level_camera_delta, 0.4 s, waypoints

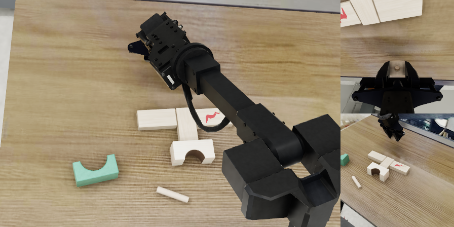R 95 689 402, 11 91 41, -99 9 7, 28. Camera 738, 14 90 40, 99 -15 0

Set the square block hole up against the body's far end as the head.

R517499486468496502489
